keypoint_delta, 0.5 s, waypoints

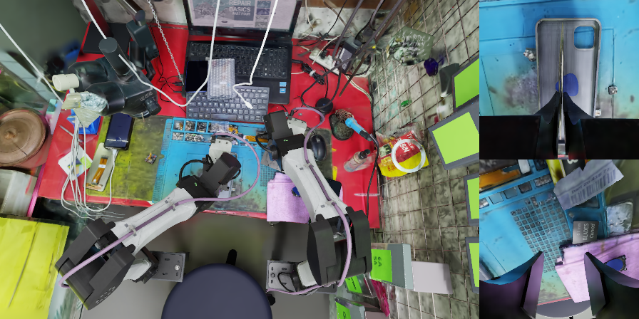R 133 834 239, 17 95 28, 92 -5 -38, 49. L -54 853 210, 11 80 59, 99 -1 -17, 4. Camera 885, 1 96 29, 100 -1 0

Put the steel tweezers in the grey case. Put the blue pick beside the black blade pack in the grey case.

R538515501488498507497503505 L497514500491499504500498502
